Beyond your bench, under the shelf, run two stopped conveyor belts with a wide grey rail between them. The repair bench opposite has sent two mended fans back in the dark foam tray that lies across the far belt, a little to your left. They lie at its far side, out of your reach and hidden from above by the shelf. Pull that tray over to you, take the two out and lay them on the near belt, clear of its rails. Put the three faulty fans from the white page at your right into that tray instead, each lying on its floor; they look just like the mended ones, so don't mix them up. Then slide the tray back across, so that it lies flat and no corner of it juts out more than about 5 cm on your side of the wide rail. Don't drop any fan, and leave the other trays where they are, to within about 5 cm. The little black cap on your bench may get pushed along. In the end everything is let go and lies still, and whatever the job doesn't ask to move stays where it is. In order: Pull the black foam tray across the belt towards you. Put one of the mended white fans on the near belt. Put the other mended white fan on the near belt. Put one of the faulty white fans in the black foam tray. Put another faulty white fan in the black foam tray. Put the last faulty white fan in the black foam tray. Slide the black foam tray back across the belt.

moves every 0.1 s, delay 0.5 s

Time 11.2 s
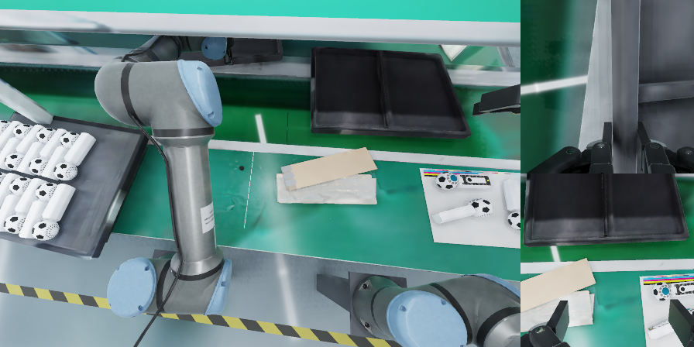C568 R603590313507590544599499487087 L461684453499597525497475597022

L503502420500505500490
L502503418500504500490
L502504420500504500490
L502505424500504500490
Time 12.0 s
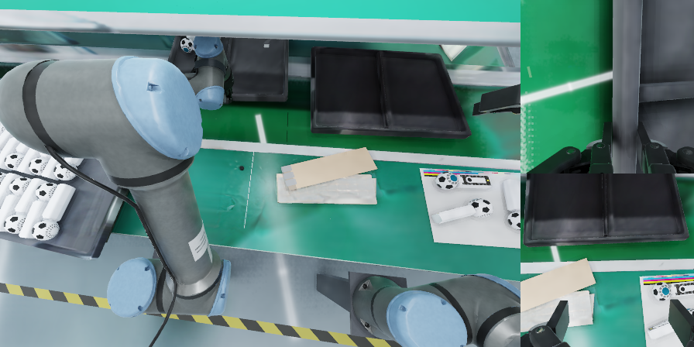C568 R603590313507590544599499487087 L463685401501597526507474596022

L500503475
L499502489
L500501497
hold
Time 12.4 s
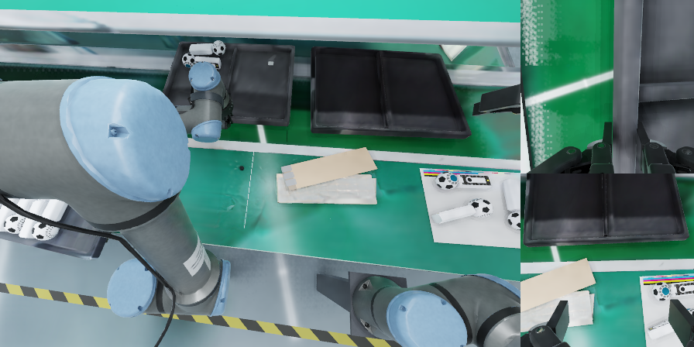C568 R603590313507590544599499487087 L463686378503597526510474596021

hold
hold
L500500499500501500524
L500500499500501500524
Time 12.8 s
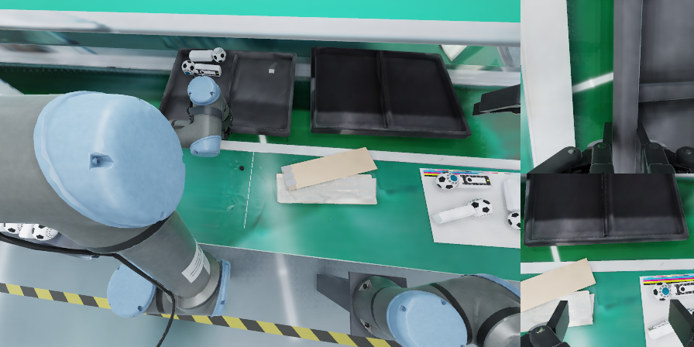C568 R603590313507590544599499487087 L464687372503597526511474596021

L500499499500501500524
L499500499500500500515
L499486499505500499516
L499473498511500498512
L499462498516500497524
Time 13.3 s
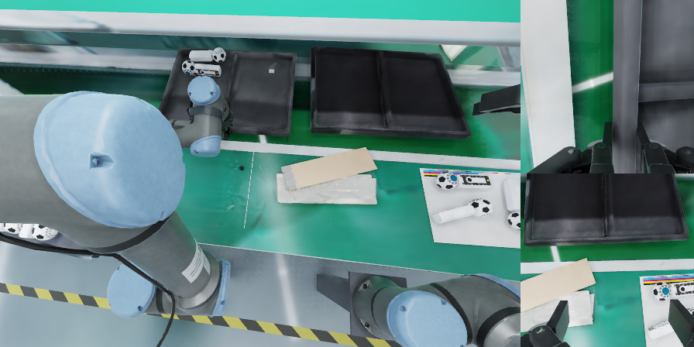C568 R603590313507590544599499487087 L464687372503597526512474596030

L499463497517500498513
L499477498511500499512
L500490498504500500500
L500501500
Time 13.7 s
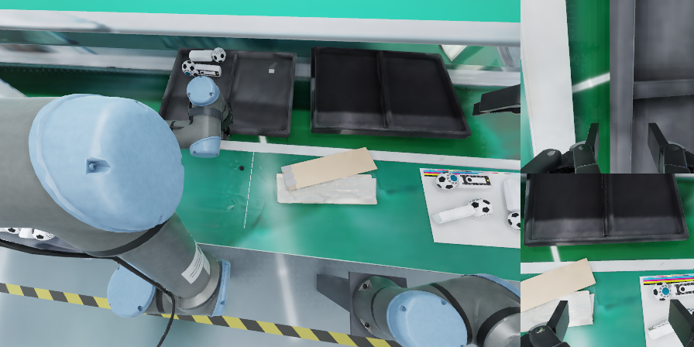C568 R603590313507590544599499487087 L464682372504595531511468594056

hold
hold
hold
hold
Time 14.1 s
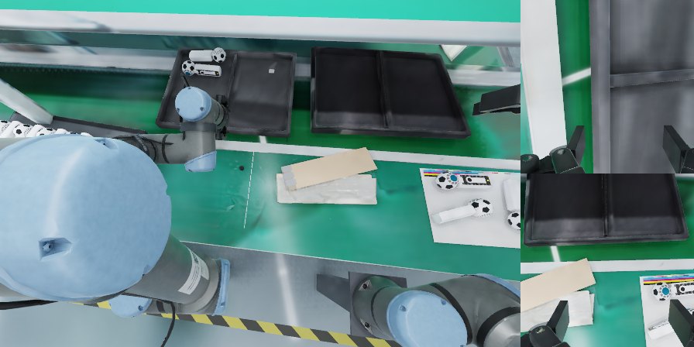C568 R603590313507590544599499487087 L463673371505589545511454588069

L498500506
L493498524
L486496549
L477495572
L469496587501500499500
L461497596
L454499598501499500500
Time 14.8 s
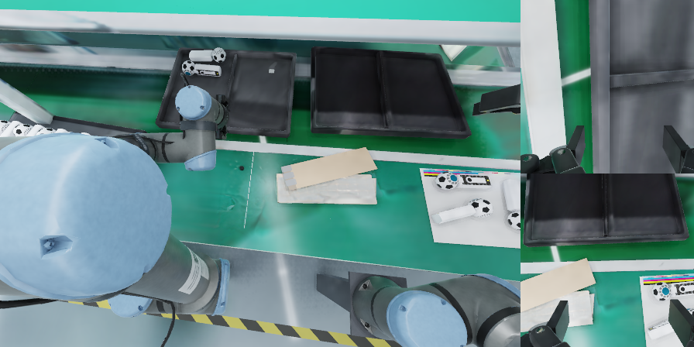C568 R603590313507590544599499487087 L463673373505589545511455589069

L450501594
L450504583
L454505570501499500500
L462505552
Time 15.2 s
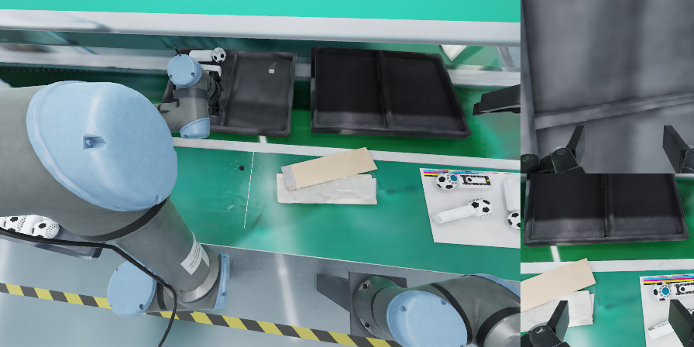C568 R603590313507590544599499487087 L453671402506589546510454588069

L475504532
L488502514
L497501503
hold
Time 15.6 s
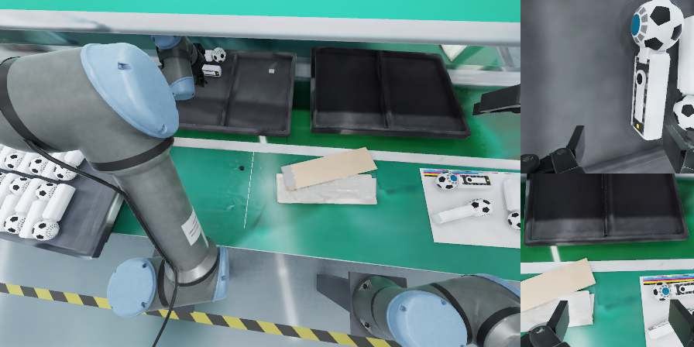C568 R603590313507590544599499487087 L436671434505589546510454588069

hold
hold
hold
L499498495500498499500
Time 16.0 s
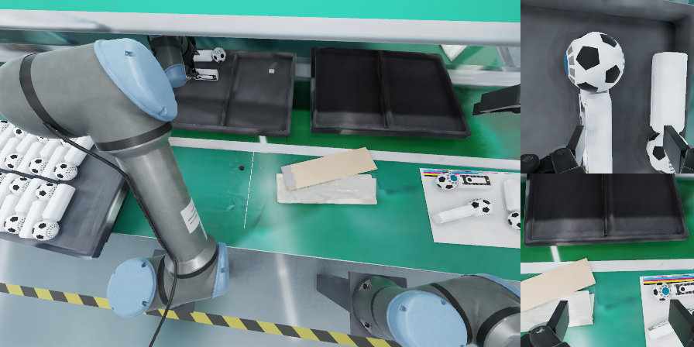C568 R603590313507590544599499487087 L430672442504588547509453588069

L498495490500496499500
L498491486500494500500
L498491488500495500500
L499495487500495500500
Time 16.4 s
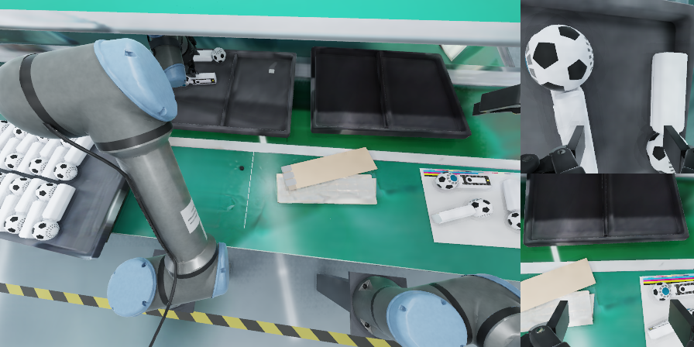C568 R603590313507590544599499487087 L430672442504588547509453588069

L499499486500495500500
L498500484500494500500
L499499488500495500500
L499503492499496500500
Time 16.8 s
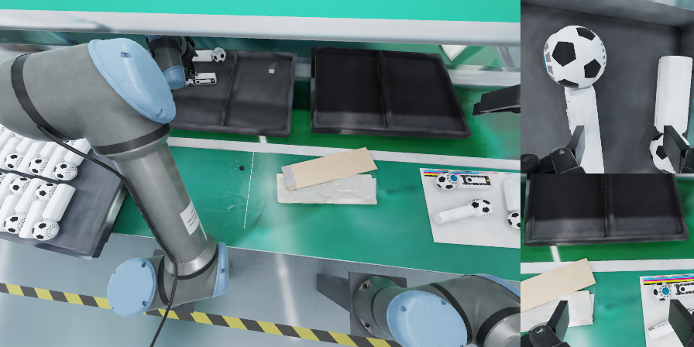C568 R603590313507590544599499487087 L429671438502589546504453588069

L498507494498497500500
L499513498496498500494
L499516501495499500494
L499512504496500500494
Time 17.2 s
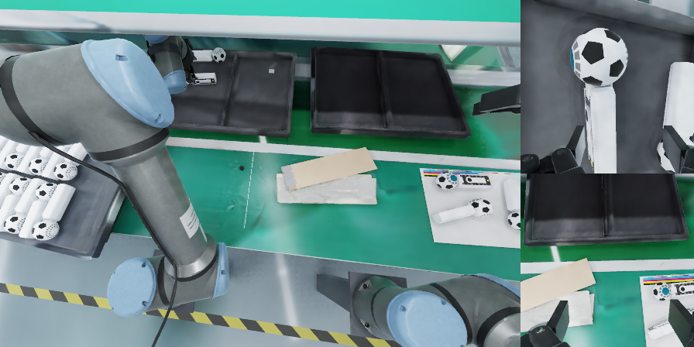C568 R603590313507590544599499487087 L428671433500589546498454589069

L500512503496500500500
L500513503495500500500
L500511503496500500500
L500510503496500500500
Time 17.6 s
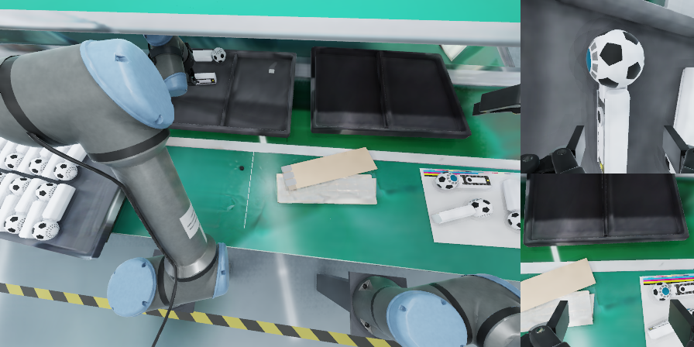C568 R603590313507590544599499487087 L428675432499590543496457590063

L501512503496500500500
L501514504496500500500
L501512504
L500507502
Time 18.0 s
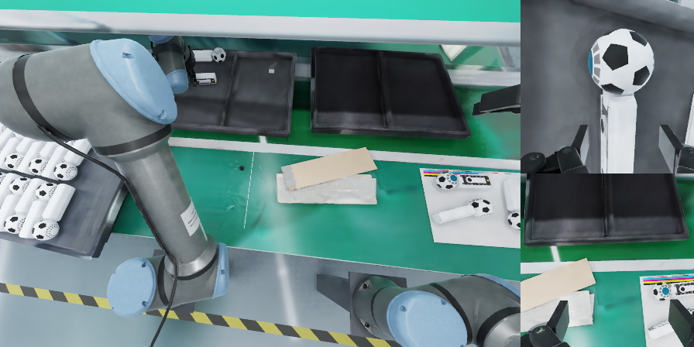C568 R603590313507590544599499487087 L427679433499593537496463593063

L500504501
L500501500500500500460
L500501500500500500460
L500501500500500500460
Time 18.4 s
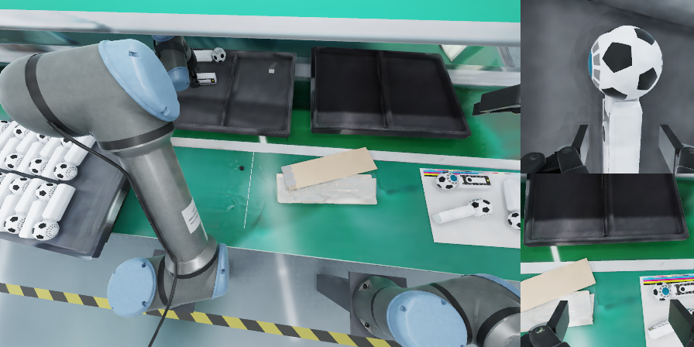C568 R603590313507590544599499487087 L427683434499594534496466594063

L500501500500500500460
L500501500500500500469
L500501500500500500471
L500500500500500500471
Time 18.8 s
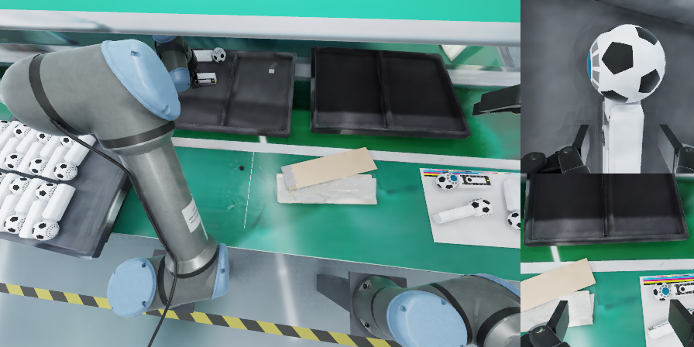C568 R603590313507590544599499487087 L427684434499594534496466594047

L500500500500500500471
hold
hold
hold
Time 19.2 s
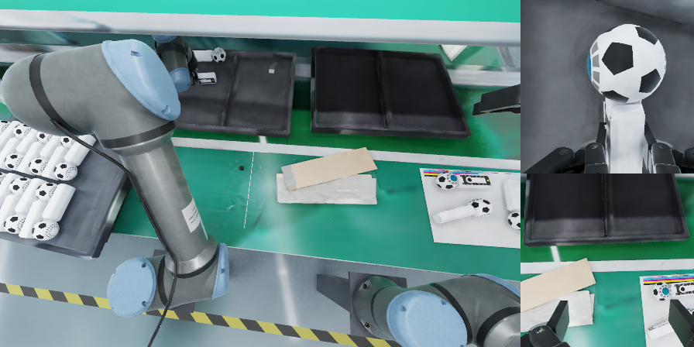C568 R603590313507590544599499487087 L427684434499594534496466594030

hold
L501489494504500500490
L501477489508500500490
L501466484511500500490
L500463485512500501490
L500476490508500501490
L500488496504500500490
L499497501
L499498501
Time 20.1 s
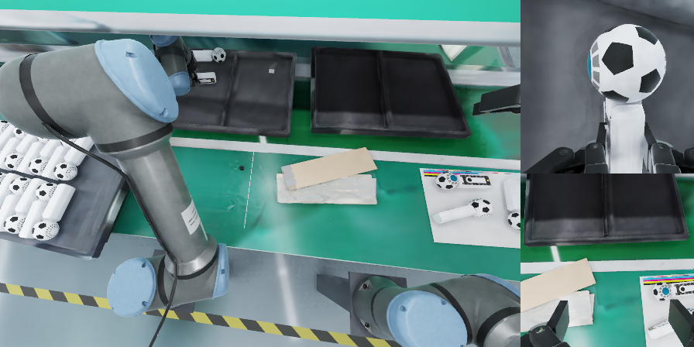C568 R603590313507590544599499487087 L428678431499591541495459591030

L499498501
L500498501
hold
hold
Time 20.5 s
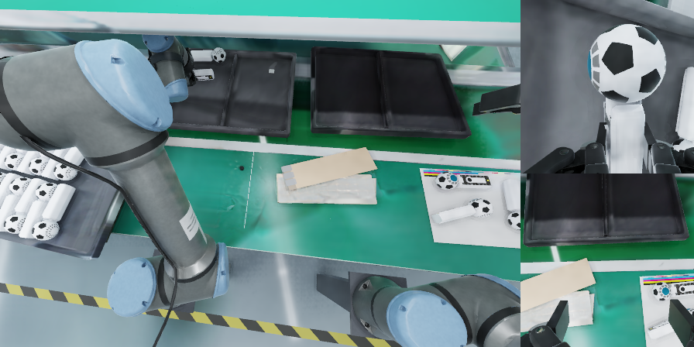C568 R603590313507590544599499487087 L428673428499588547496453588030

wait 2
L491499500499501501490
L468501498498502501490
L436503494496504502490
L407504488495506501490
L390504480494507501490
L383503471494507500490
L387502465495507500490
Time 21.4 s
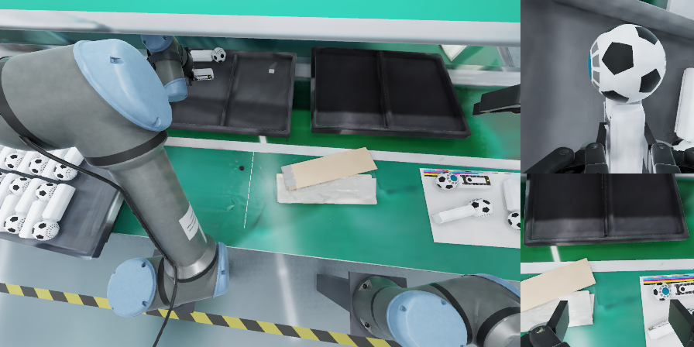C568 R603590313507590544599499487087 L425672428498589546497454589030

L399500463497507499490
L420500467499506499490
L449500476500503499490
L478500489
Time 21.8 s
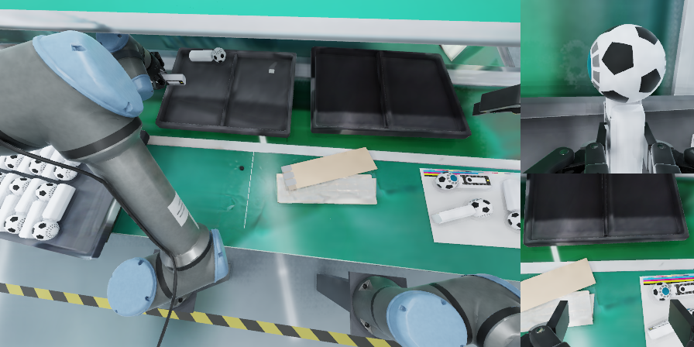C568 R603590313507590544599499487087 L388674422501592540504460592030

L495500497
hold
hold
hold
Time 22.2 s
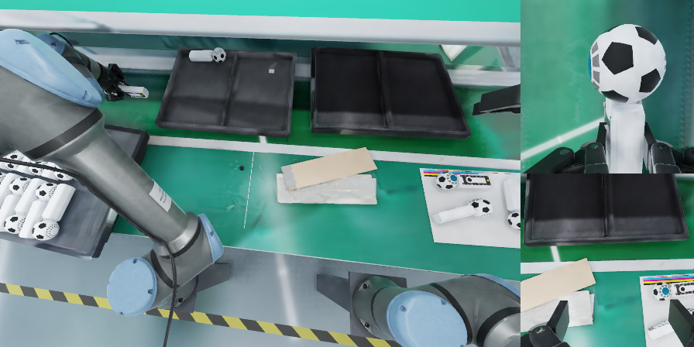C568 R603590313507590544599499487087 L357674411504593537511462592030

L501506501498501500490
L501512502
L501516504497501501490
L501518503497500501490
L501517504496500500490
L501518503496500500490
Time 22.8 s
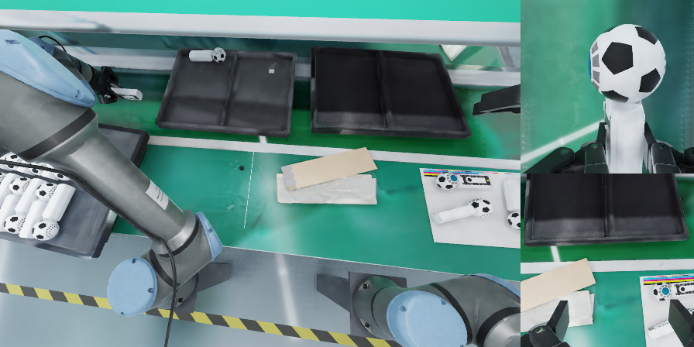C568 R603590313507590544599499487087 L356674410505593537511462592030

L501517504497500500490
L501517503497500500490
L500515504
L500513503
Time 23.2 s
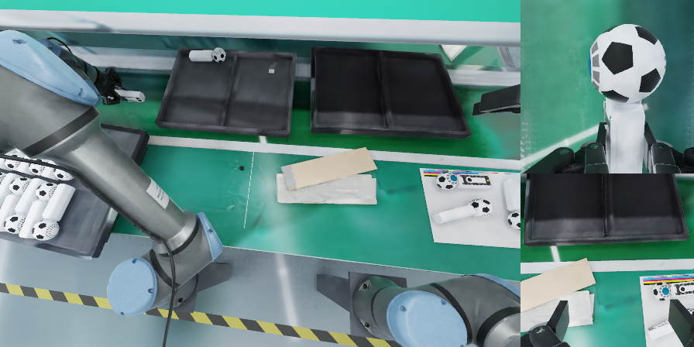C568 R603590313507590544599499487087 L356679411504594534512466593030

L501509502
L500505501
L500502501500500501518
L500501500500500501518
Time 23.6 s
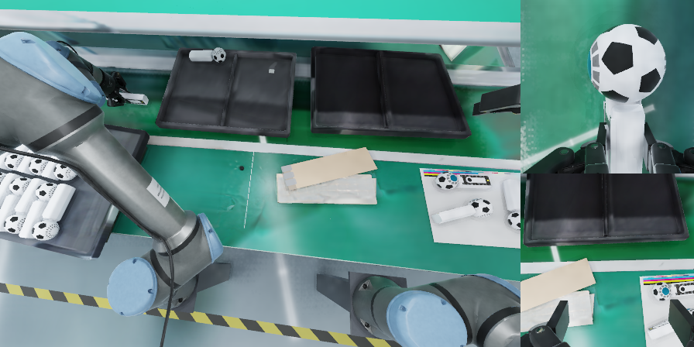C568 R603590313507590544599499487087 L356685413504595531512469594030

L500501500500500500518
L501501499499500500511
L500485496503500499511
L498471493506500500511
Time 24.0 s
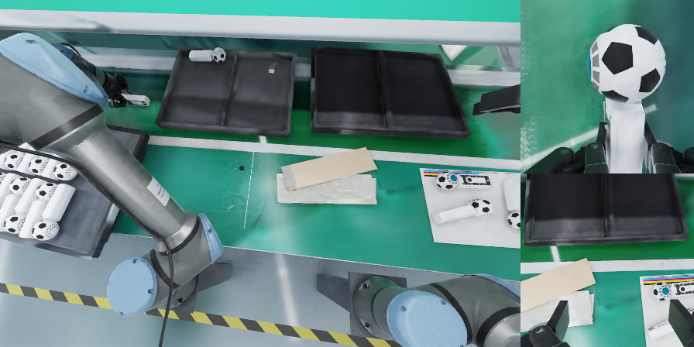C568 R603590313507590544599499487087 L356687413504595530512469594030

L498458490509500499521
L498458490508500499511
L499473493505500499510
L500488497
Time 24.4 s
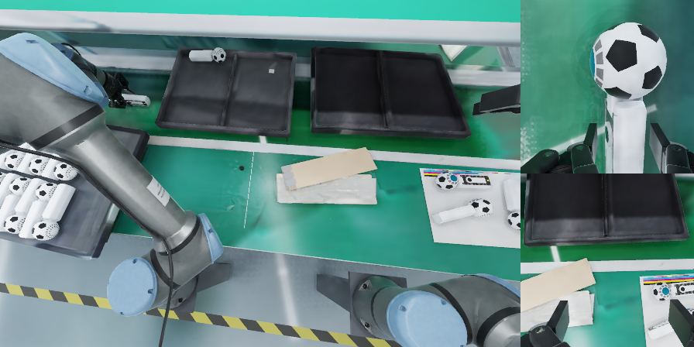C568 R603590313507590544599499487087 L357686413504595530512469594048

hold
hold
hold
L507499509
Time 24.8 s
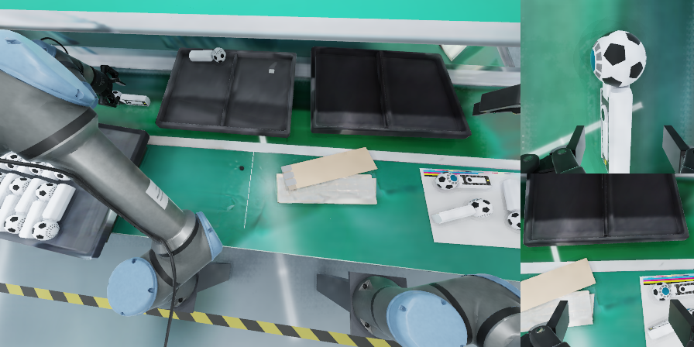C568 R603590313507590544599499487087 L356672409505592540511460591069

L526499533501501501500
L557499566
L590501591502502501500
L619501601503502500500
L584502564
L592502558503501499500
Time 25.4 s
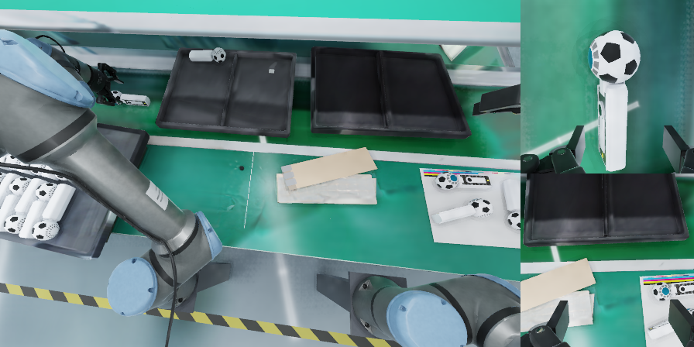C568 R603590313507590544599499487087 L359672413505592540512460591069

L599503552503501499500
L590502547503502499500
L572503530502501499500
L546502518
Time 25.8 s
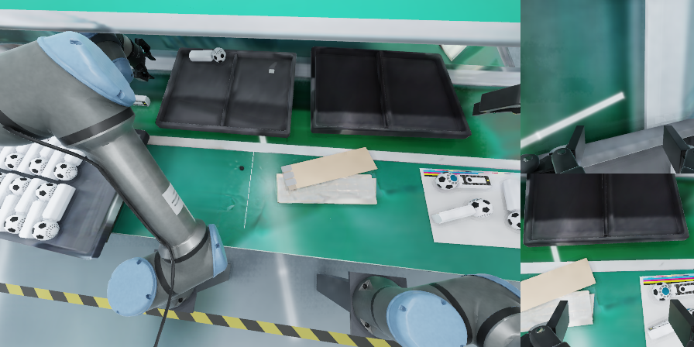C568 R603590313507590544599499487087 L395672445506590543514457589069

L541501516
L510502504
hold
hold
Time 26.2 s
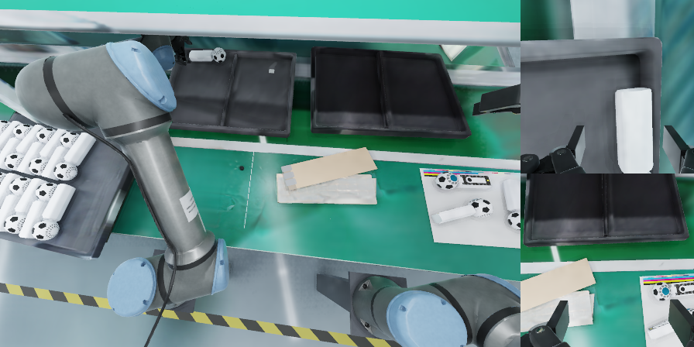C568 R603590313507590544599499487087 L421672458507589545515454588069

hold
hold
hold
hold
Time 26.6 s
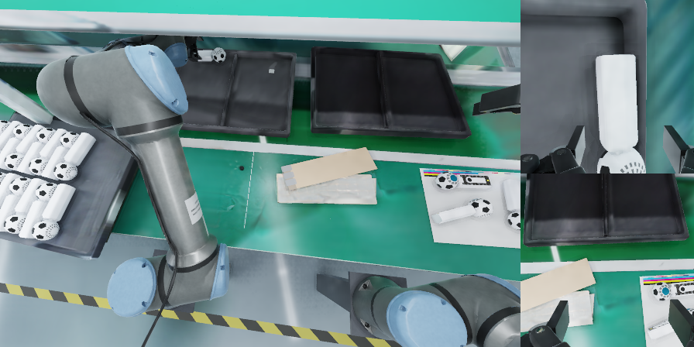C568 R603590313507590544599499487087 L431672462508588546515453587069

hold
L502504503498500500500
L505508505496500500500
L507512508495500501492
L508513507495500501492
L505514507494500501492
L504514505494500500500
L502515504494500501500
L502515503495500501500
L502513503497500501500
